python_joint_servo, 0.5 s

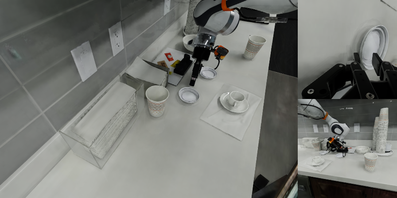R joints 4 39 -14 -91 42 99 -53, 591 63 37, -31 58 -75, -33 68 66, 26. Camera 271 601 576, 51 -43 -74, -64 -77 1
arm.servo_j([0.078, 0.684, -0.250, -1.594, 0.735, 1.724, -0.922])
arm.gripper.move(0.026)

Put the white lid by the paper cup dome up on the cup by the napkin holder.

arm.servo_j([0.103, 0.668, -0.245, -1.662, 0.746, 1.799, -0.934])
